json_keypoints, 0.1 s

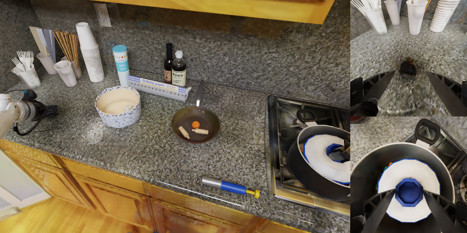R 543 -440 138, 32 10 -94, 59 -79 12, 60. L 582 663 42, 67 22 -70, 30 -95 0, 75. Camera 87 -15 668, 68 15 -72, 21 -98 0
{"right": {"points": [504.5, -451.1, 251.0, 519.7, -407.9, 133.1, 567.2, -471.3, 143.0]}, "left": {"points": [501.3, 637.0, 127.0, 596.8, 618.0, 42.3, 567.7, 708.7, 42.7]}}

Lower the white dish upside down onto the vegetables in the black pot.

{"right": {"points": [504.0, -450.0, 240.3, 529.1, -420.0, 124.7, 555.8, -455.4, 129.9]}, "left": {"points": [512.8, 646.3, 109.4, 608.3, 627.1, 24.5, 579.6, 718.3, 25.5]}}
